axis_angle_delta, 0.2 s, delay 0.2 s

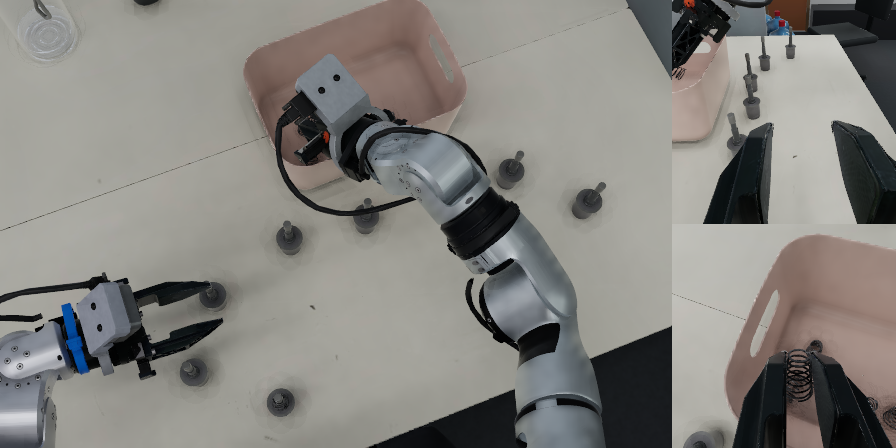R 450 -81 123, 67 33 -67, 41 -91 -4, 14. L 280 81 159, 3 -99 -17, -100 -3 2, 33. Camera 73 17 954, 29 -10 -95, -32 -95 0

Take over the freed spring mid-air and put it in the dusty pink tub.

right position: 1.6 -0.9 -3.1; rotation: -0.35 0.44 -0.83 10.0; gripper: 0.0
left position: 0.0 0.4 0.0; rotation: 0.22 0.23 0.95 0.5; gripper: 3.4
